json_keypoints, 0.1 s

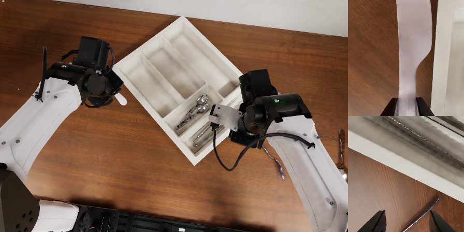R 309 -161 118, 6 -1 -100, 98 -19 6, 34. L 381 230 109, 30 1 -95, 75 -62 23, 15. Camera 152 6 747, 26 4 -96, 15 -99 0
{"right": {"points": [302.2, -160.2, 238.3, 282.8, -156.4, 116.9, 335.8, -166.6, 120.1]}, "left": {"points": [345.2, 229.0, 223.8, 394.3, 219.2, 113.4, 368.3, 240.6, 105.3]}}

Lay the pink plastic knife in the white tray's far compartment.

{"right": {"points": [297.4, -174.8, 234.9, 279.2, -166.4, 113.5, 331.9, -180.8, 116.9]}, "left": {"points": [363.0, 199.2, 229.6, 411.8, 194.4, 119.6, 396.7, 206.4, 114.2]}}
